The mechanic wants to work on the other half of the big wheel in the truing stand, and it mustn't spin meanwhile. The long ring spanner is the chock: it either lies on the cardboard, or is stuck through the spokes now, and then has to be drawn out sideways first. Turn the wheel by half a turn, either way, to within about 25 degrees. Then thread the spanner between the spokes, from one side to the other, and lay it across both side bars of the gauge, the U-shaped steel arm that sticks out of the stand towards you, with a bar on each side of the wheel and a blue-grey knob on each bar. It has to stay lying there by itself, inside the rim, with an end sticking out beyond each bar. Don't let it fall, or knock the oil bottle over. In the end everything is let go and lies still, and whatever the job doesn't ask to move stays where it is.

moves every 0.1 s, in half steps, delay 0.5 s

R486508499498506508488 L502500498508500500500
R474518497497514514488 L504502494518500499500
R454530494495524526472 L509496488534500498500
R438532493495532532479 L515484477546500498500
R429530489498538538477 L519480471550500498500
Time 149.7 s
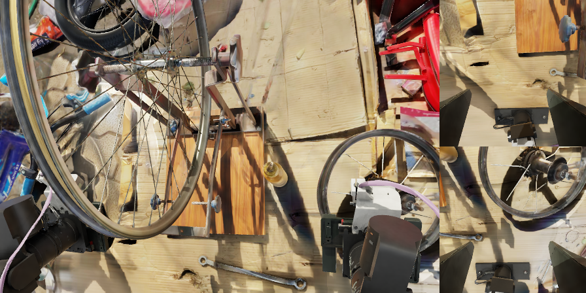C570 R516672242504587550600499494087 L381675249505589546600498493087

R425528489498542540487 L519484473548500496500
R425530485494544540493 L519492477544502494500
R425530485492544540500 L519496479544502494500
R427532485490546540500 L519496479544502494500
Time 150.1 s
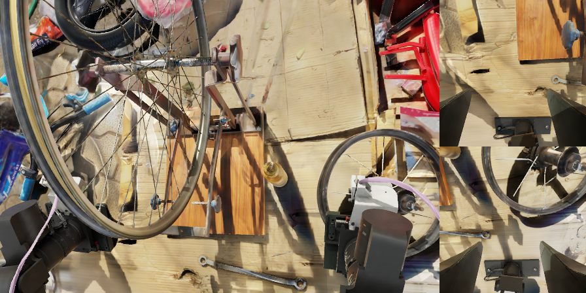C570 R513677241501590545599505488060 L381678249504584554600500493087

R429530483490546540500 L519494477544502494500
R431530481488548539500 L521494479546502492500
R431530479488548537500 L523496479546502492500
R433532477486548535500 L539500480544502492500
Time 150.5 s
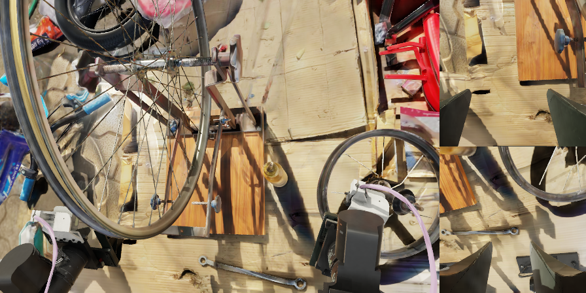C570 R503684239494591540593520469043 L382677246503565576600503493087

R437532477484548535500 L555498482544502494500
R443528479483546531500 L565502485538498494495
R449526480483542529500 L559504487536488492495
R457520482487536525500 L540502492530480493500
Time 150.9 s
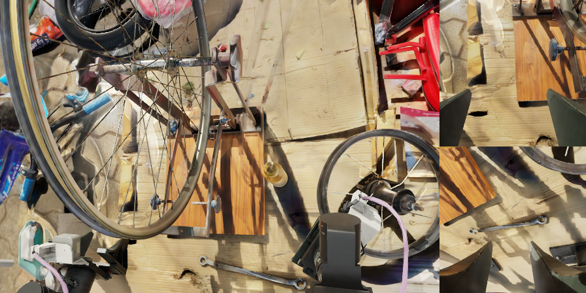C570 R493692236487593534580531448043 L384677243503542591600504495087

R461518482487534523500 L526504493528472493500
R461518482487534521500 L526502495530470495500
R463520482487532521500 L528506493528472497500
R463528478483538521500 L520514495522472503495
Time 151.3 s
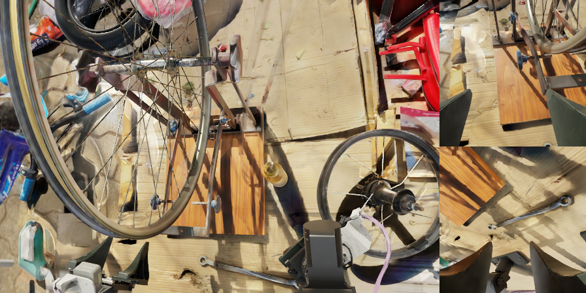C570 R484699232481594528562534429043 L399677241516518597599504483084

R461534472479542523500 L520522499516474509495
R459538468477544523500 L504522500507478514500
R459540468475546523500 L490522498499482516500
R462540466473548521500 L484508499498488510500
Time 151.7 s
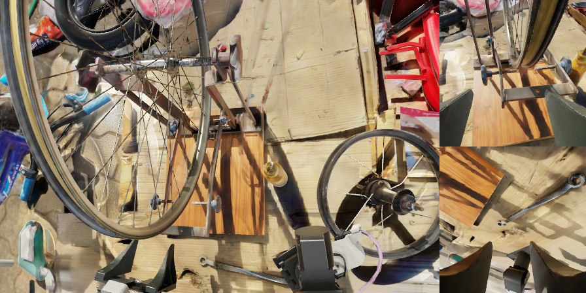C570 R479704228477594523546532417043 L413676240517496598598500483083

R466542463471550519500 L490498498500494504500
R468544463471550517500 L496498498
R472544463469550515500 L498496498
R479554471475542513500 L498496498
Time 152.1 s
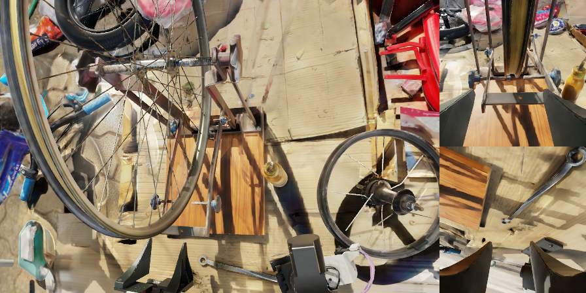C570 R474712223473595517527525407043 L418678240509486599600500491078

R483556481482534511500 L500496498
R487554487486524509500 L500496498
R489544488488518507500 L500496498
R490528490492512506500 L500496498
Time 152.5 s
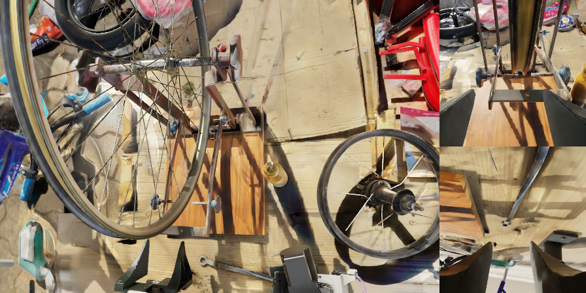C570 R469720216469595509505511401043 L417679240505487599600503495078

R492524492494508506500 L500496498
R492522496496506504500 L500496498
R494522496 L500496498
R494520496 L500496498
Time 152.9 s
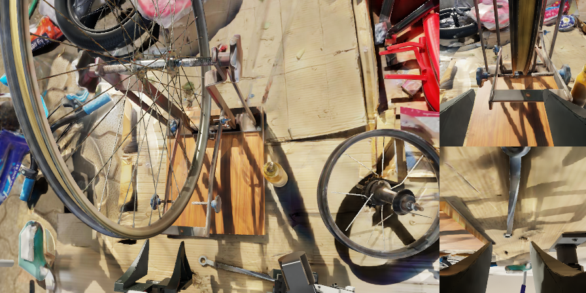C570 R467730213467594506490503401043 L417679240505487599600503495078

R496520496 L500496498
R496518496 L500496498
R496518496
R496516496
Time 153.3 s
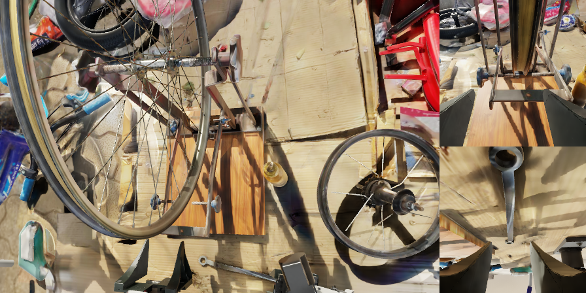C570 R467735212466594505485500401043 L417679240505487599600503495078

R496510496 L498496500
R496506496 L498496500
R494502498
R494502498
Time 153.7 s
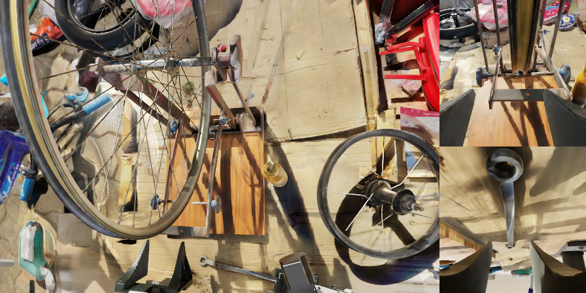C570 R467738212466594505484500401043 L417679239505487599600504495078

R494502498
R494502498
R496502498
R496502498
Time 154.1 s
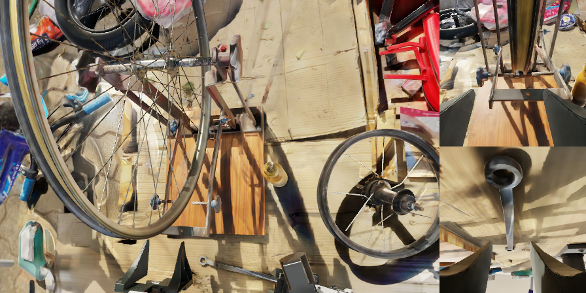C570 R467739212466594505484499401043 L417679239505487599600504495078

hold
hold
hold
hold
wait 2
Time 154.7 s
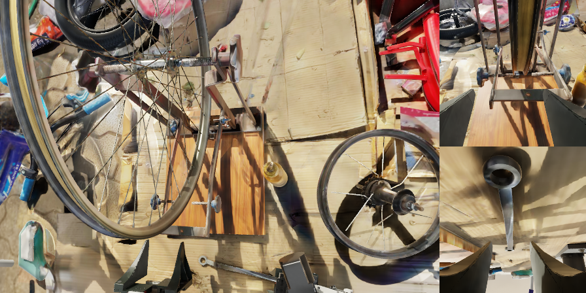C570 R466740212466594505484499401043 L417679239505487599600504495078

hold
R500506500
R500512502
R500516502
R500514502
R500514502
R498514502
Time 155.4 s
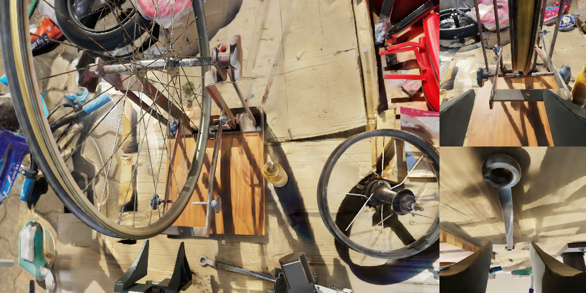C570 R466740212465594504484499401043 L417679239505487599600504495078

R500516502
R500514500
R500514500500498500500
R500514500
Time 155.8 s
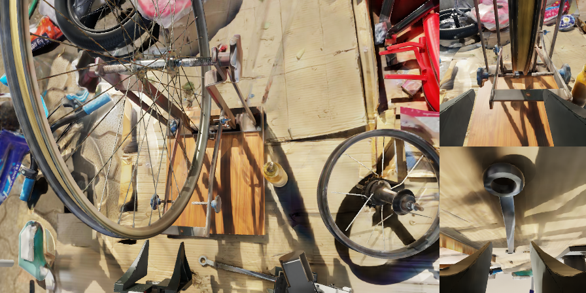C570 R466742213465594505484499401043 L417679239505487599600504495078

R502512498
R502514498
R502514500
R502514500
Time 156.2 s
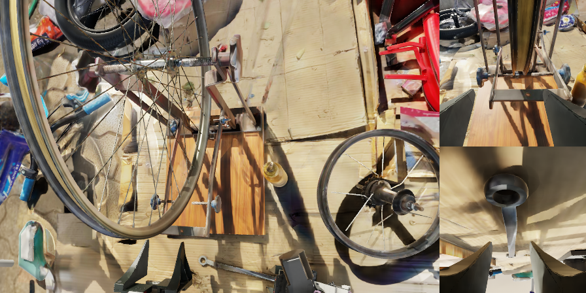C570 R466745213465594505484499401043 L417679239506487599600504495078

R502514498
R502514500
R502512498
R502514498
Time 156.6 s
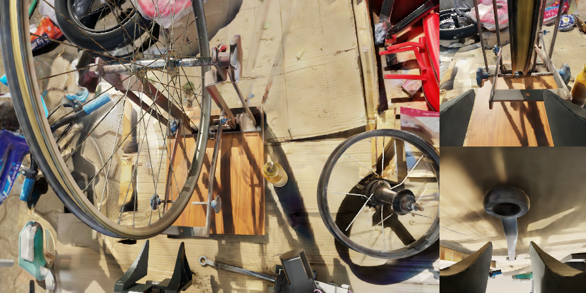C570 R465747213465593505484499401043 L417679239506487599600504495078

R504518496
R500500500500500500500
R500500500500500500500
hold
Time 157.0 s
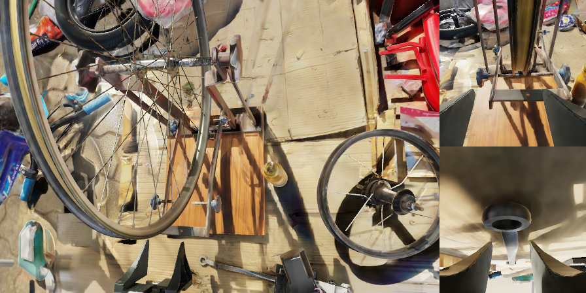C570 R465749213465593505484499401043 L417679239506487599600504495078

hold
R502502500500500498460
R502500500500500498460
R502500500500500498479
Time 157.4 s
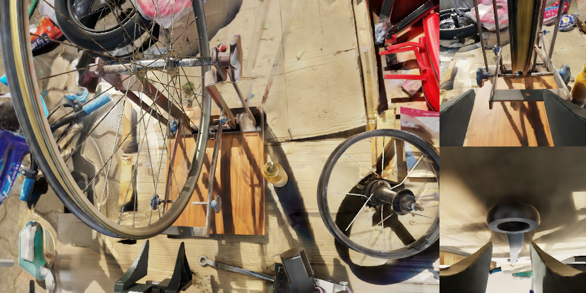C570 R464749214462592506484500401043 L417679239506487599600504495078

R502500500500500498490
R502500500500500498490
R502500500500500498490
R502486500
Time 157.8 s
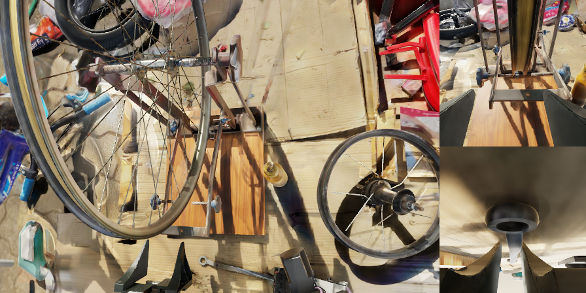C570 R464749214462592506484500401016 L417679239506487599600504495078

R502472500
R500442508
R497414522510500502490
R491392532516500503490
R490382536518500505490
